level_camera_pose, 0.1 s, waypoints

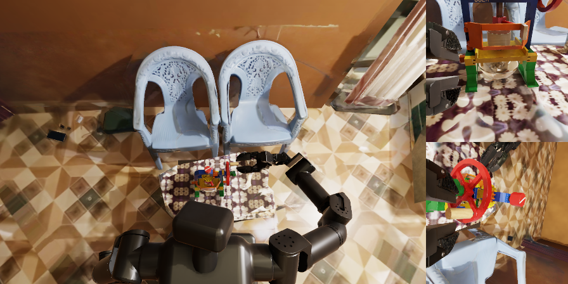R 123 1137 408, -87 49 7, -2 -17 98, 31. L -125 1310 243, 20 52 83, -6 85 -52, 25. Camera 1405, -1 90 43, 100 1 0
R531784352413549507498483598031 L469828311520552583494585448025

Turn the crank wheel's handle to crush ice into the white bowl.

R531784352413549507498483598040 L469828311520552583494585448050
